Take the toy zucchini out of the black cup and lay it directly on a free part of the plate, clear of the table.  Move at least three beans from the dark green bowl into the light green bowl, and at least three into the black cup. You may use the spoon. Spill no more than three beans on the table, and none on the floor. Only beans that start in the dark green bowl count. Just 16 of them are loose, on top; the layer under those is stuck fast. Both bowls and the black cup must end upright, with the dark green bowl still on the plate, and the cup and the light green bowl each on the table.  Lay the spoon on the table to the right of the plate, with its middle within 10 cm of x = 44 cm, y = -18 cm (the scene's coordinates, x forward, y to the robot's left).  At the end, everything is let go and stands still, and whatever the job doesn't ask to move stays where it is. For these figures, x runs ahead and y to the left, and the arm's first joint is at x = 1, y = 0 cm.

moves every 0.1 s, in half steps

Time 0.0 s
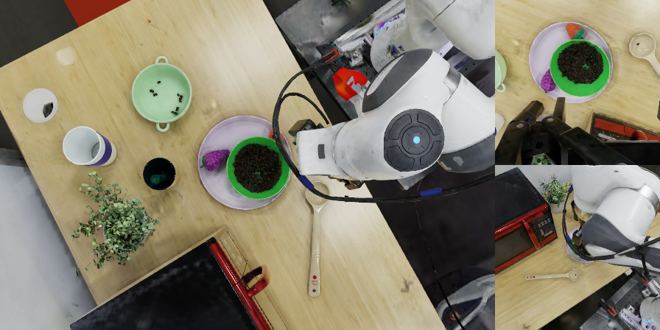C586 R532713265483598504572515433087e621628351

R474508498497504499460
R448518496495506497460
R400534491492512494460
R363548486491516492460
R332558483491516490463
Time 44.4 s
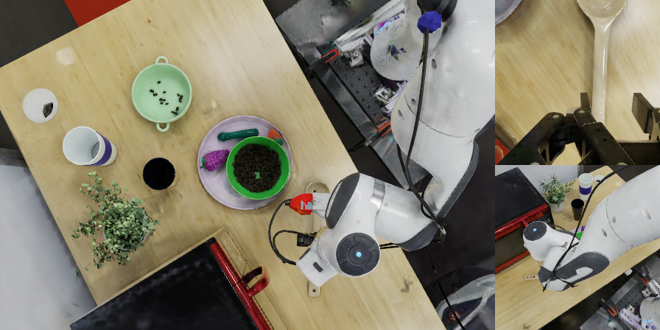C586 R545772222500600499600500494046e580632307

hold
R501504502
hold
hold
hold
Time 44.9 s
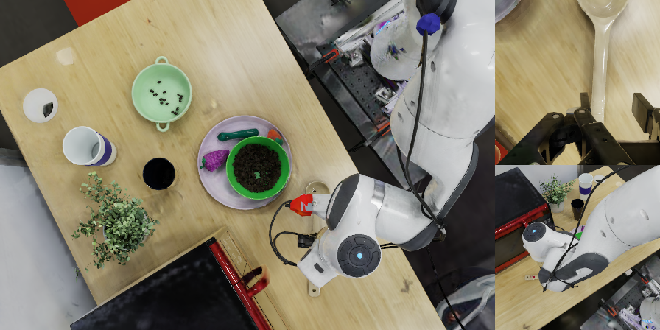C586 R546772222500600499600500495046e580632306

hold
hold
hold
hold
hold
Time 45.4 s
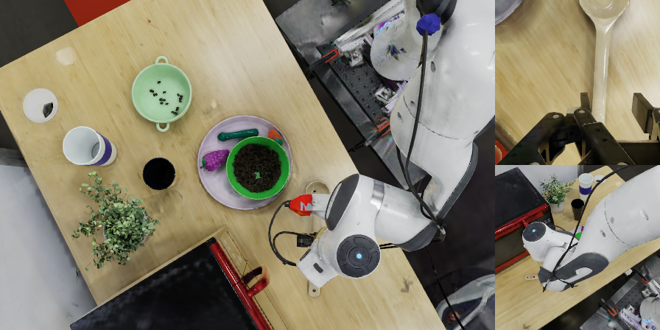C586 R545773222500600500600500495046e579633306

R501522502
R501544504
R500576506500500500500
R501600504
R501604502
R502598499496500499500
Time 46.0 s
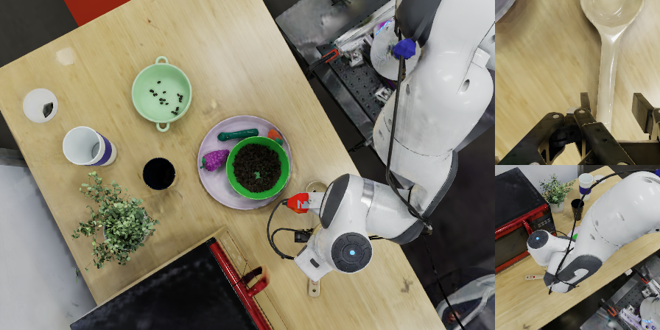C586 R545785224500600502600500496046e575637300

R503580495
R501562489
R500536487
R499518485
R498506488
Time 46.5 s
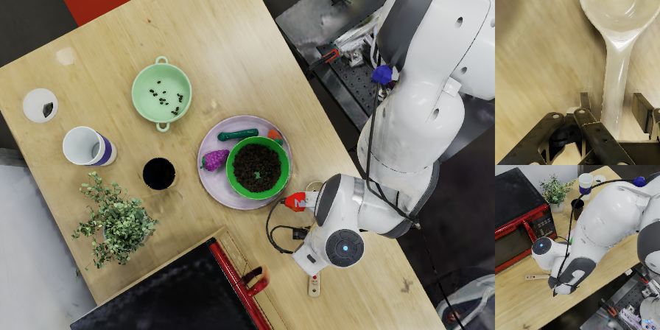C586 R545795224500600502600500496046e570642294

R498500488
R499498490496502501460
R499500492496502501460
R500500494496502501460
R501502497498500501467
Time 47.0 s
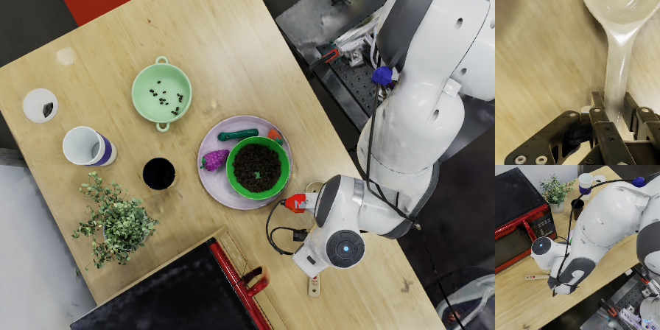C586 R545795223500600500600500496021e570642294

R502502499498500501477
R503502501500500500481
R503502503499500498481
R503502503499500498481
R501502504
R503502503
R501502504
R501502504
R501502504
R501502504
R501502504
R501476508
R498450513
R485414537500502500490
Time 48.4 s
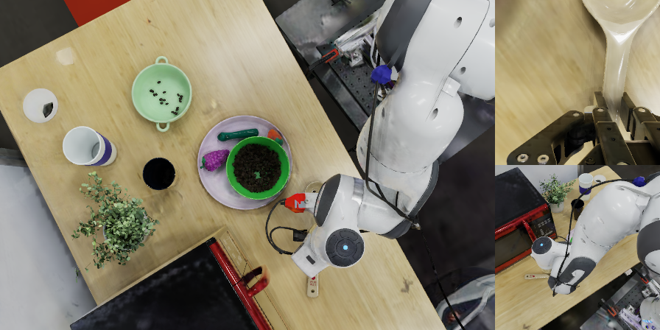C586 R545794223500600499600500495019e571641296

R473378559502502499490
R458368602502506499490
R447372635503510501490
R441386660503512501490
R442400670504514501490
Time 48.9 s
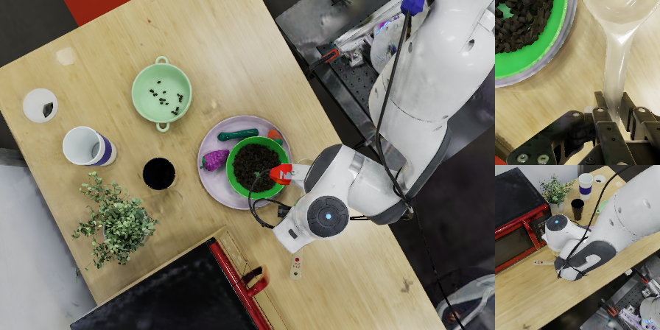C586 R533777239500600499599500488019e578631311

R438414672504518499490
R435422668502520499490
R430438666500526500490
R426450661500530500490
R423464658499536498490
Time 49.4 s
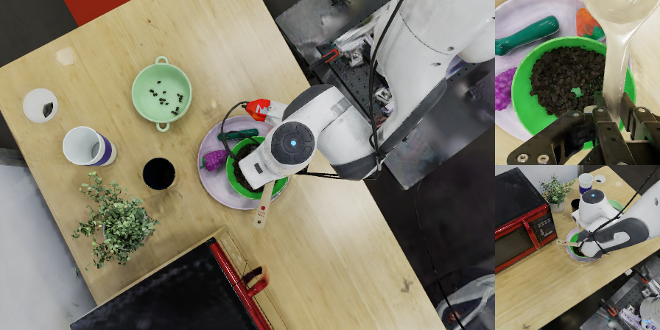C586 R517768270499600500595501470019e586626325

R419472653499540498490
R416478647499542496490
R414482644499542496490
R413490640499540496490
R409498633499540496490
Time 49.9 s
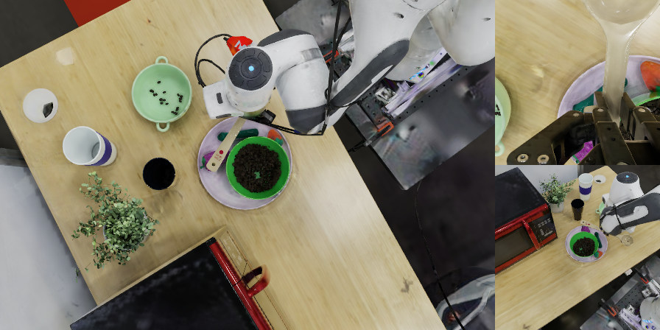C586 R500767299498600500583501444019e584625330

R418530611501532496490
R426564589501526496490
R446598553501516496490
R460622526499508496490
R471622507
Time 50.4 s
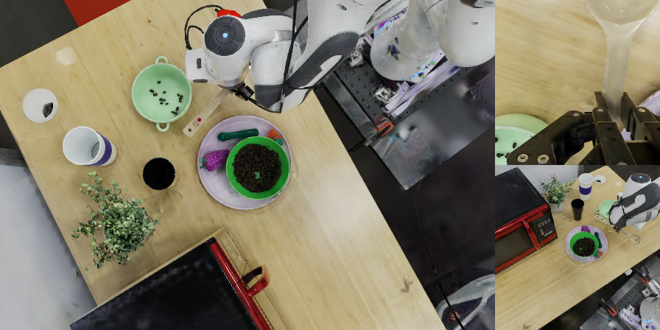C586 R491780315499600501573501432019e570630329

R477612499
R477588495
R478566490
R479536488
R479514488
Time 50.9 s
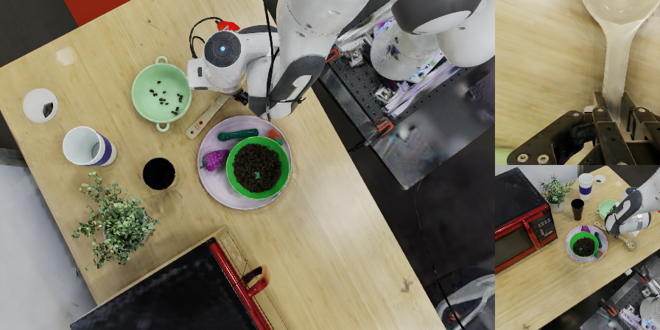C586 R490795316500600501573501432019e556637324

R482498489
R500500500500500500490
hold
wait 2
R500500500500500500523
R500500500500500500523
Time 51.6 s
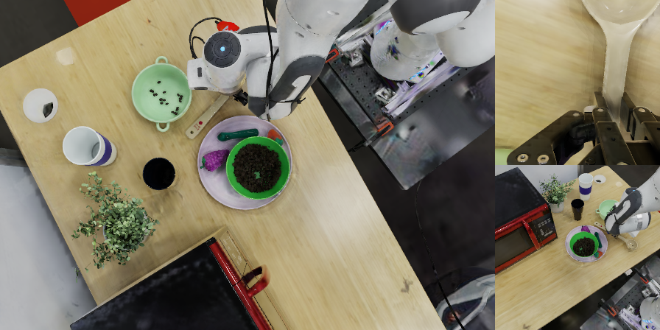C586 R490795316500600501573501432023e556637324

R500500500500500500523
R500498500500500500514
R497468499500500500505
R497440499
R497392499
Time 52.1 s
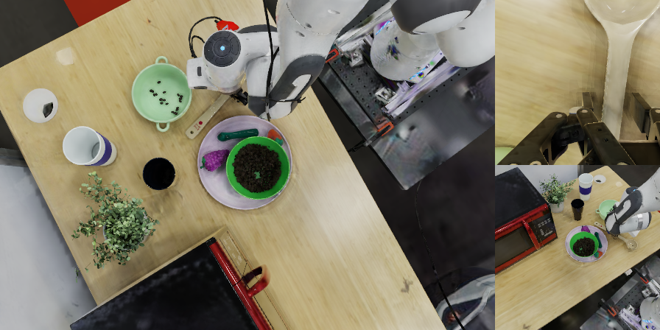C586 R489794317500600502573501432042e558636325

R503352497
R509326495
R513314496
R518342496
R521376499
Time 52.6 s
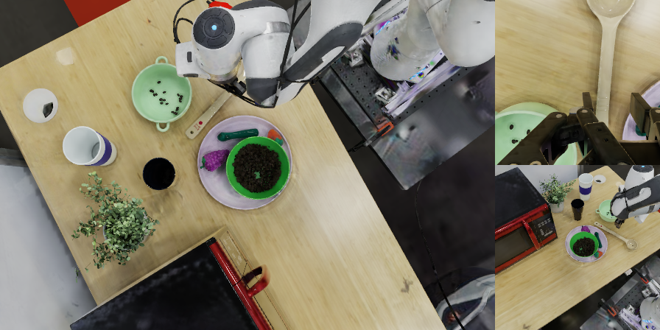C586 R487767316499600501573501432042e576627331

R521424499
R521462501
R519484500
R517494501
R515492501
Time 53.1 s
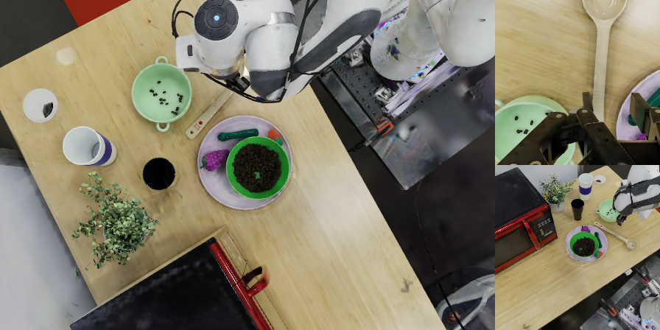C586 R489761316499600501573501432042e583625333

R513490500
R510490499
R506490498
R504492499
R503494501
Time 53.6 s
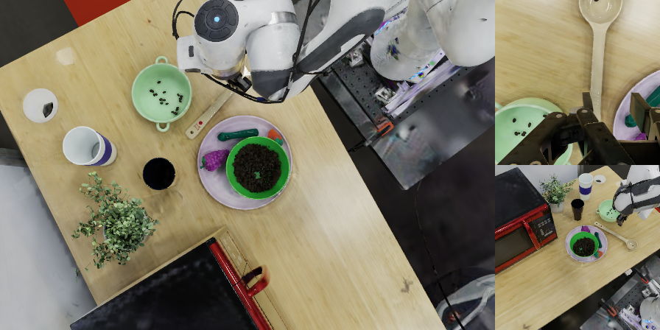C586 R490760316500600502573501432042e584625334

hold
hold
hold
hold
hold
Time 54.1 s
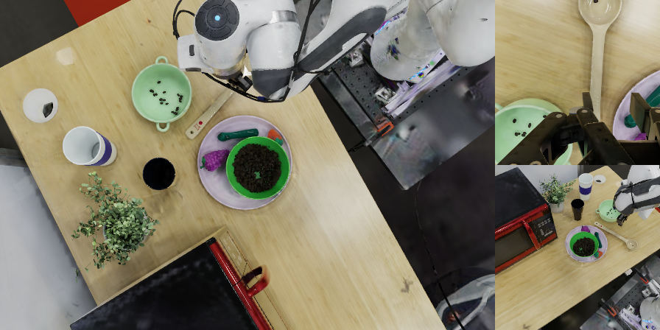C586 R490760316500600502573501432042e584625334

hold
hold
hold
hold
hold
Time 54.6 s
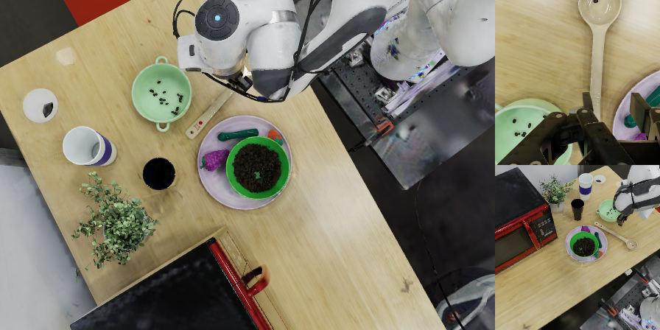C586 R490760316500600502573501432042e584625334

hold
hold
hold
hold
hold
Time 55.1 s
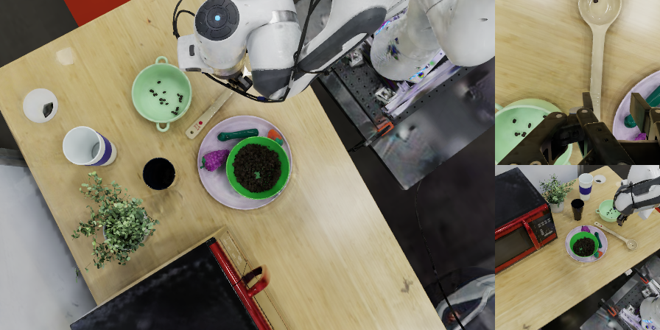C586 R490760316500600502573501432042e584625334

done
